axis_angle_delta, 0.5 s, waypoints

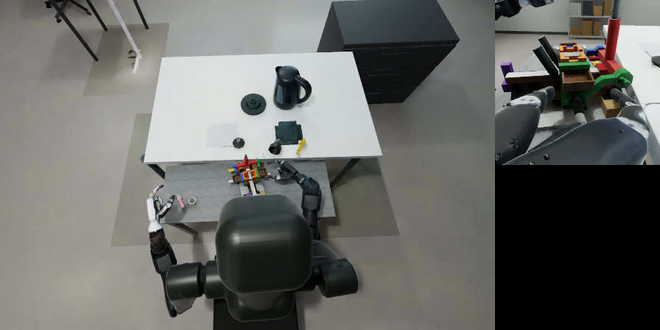R 466 -85 31, -9 98 -17, 100 9 1, 63, tips -1 90 170, -5 170 181, -10 98 117, -31 99 119, -48 100 120. L 330 376 161, 71 -70 2, 63 65 42, 52, tips -7 102 160, -6 177 167, 8 110 110, 33 113 109, 41 114 111. Camera 40 24 1092, 40 1 -92, -2 -100 -2

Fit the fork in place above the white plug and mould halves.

right position: 0.9 -2.6 1.1; rotation: -0.71 -0.35 -0.62 10.8; gripper: 7.0; thumb: 0.0 0.1 0.0; index: 0.0 0.0 0.0
left position: 0.0 0.0 0.0; rotation: -0.89 -0.44 0.14 0.1; gripper: 5.0; thumb: 0.0 0.0 0.0; index: 0.0 0.0 0.0
